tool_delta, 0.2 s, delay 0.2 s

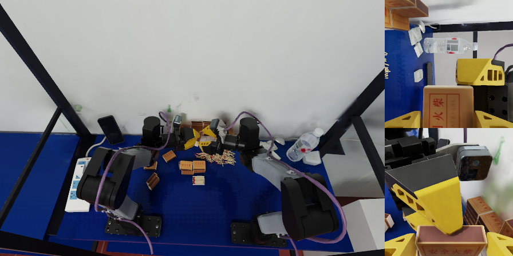R 57 693 427, -91 23 33, 34 -2 94, 49. L 32 708 434, 97 13 20, 14 -99 -2, 35. Camera 881, 2 83 56, 100 -3 0

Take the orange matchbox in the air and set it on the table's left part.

R499500500500500500519 L499500500500499500497
